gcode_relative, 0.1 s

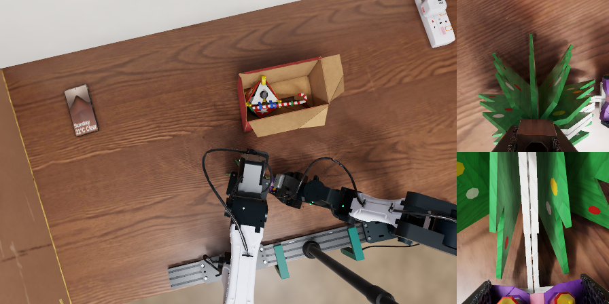R 202 76 34, 40 71 -59, 87 -49 0, 49. L 237 155 137, 30 -16 -94, -46 -89 0, 18. Camera 209 220 1043, 12 -3 -99, -23 -97 0

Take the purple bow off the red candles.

T1 G91 G1 X2.9 Y-2.3 Z8.5 A-0.1 B-0.1 C-0.5 S4.4
T2 G91 G1 X0.9 Y0.1 Z0.1 A0.3 B-0.3 C0.3 S0.0
